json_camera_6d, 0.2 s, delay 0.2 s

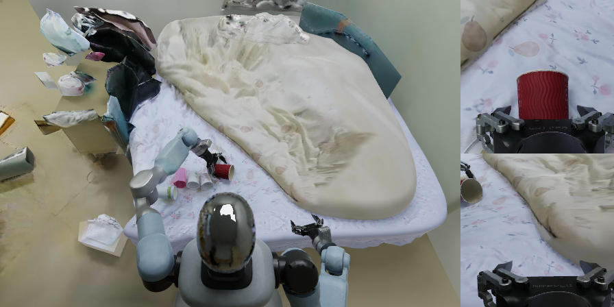R 331 298 1266, -19 -31 93, 97 -22 12, 104. L -35 99 1472, 59 61 54, -31 78 -54, 104. Camera 1299, 0 -57 -82
{"right": {"position": [0.331, 0.298, 1.266], "rotation": [-0.166, -0.925, -0.342, 0.968, -0.220, 0.124], "gripper": 0.104}, "left": {"position": [-0.035, 0.099, 1.472], "rotation": [0.747, -0.149, -0.648, -0.313, 0.782, -0.540], "gripper": 0.104}}

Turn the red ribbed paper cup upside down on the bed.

{"right": {"position": [0.331, 0.298, 1.266], "rotation": [-0.166, -0.925, -0.342, 0.968, -0.220, 0.124], "gripper": 0.104}, "left": {"position": [-0.035, 0.102, 1.476], "rotation": [0.749, -0.154, -0.644, -0.307, 0.781, -0.544], "gripper": 0.052}}
